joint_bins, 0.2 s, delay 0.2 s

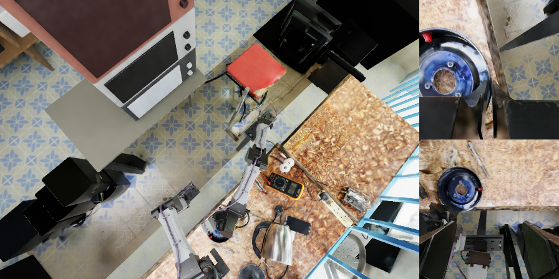R joints -11 85 109 -87 -5 -9, 273 -367 308, 46 0 -89, -1 -100 0, 87. L joints -66 145 131 -40 27 29, 188 -251 66, -20 -66 -73, -97 25 4, 6. Camera 22 -125 1271, -13 13 -98, 68 73 0

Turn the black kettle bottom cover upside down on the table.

126 111 112 137 120 120 255 140 101 90 166 148 91 0
